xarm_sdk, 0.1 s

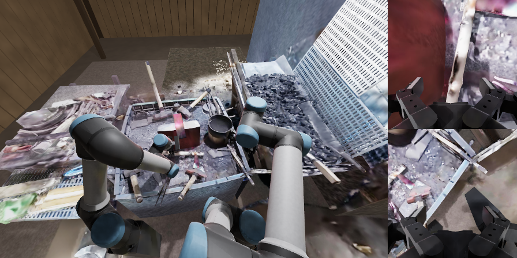R 326 -296 455, -2 1 -100, -67 -74 0, 85. L 540 96 161, 41 -11 -90, -91 -12 -40, 85. Camera -112 -69 1118, 66 1 -75, -2 -100 -2
right.set_servo_cartesian([325.7, -296.0, 454.7, 179.9, 1.3, -41.8])
right.set_gripper_position(849)
left.set_servo_cartesian([539.9, 96.0, 160.8, -156.2, -8.5, -86.4])
left.set_gripper_position(850)

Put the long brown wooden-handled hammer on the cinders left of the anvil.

right.set_servo_cartesian([325.6, -296.0, 454.5, 179.9, 1.3, -41.8])
left.set_servo_cartesian([531.2, 80.2, 108.6, -151.4, -7.6, -94.1])
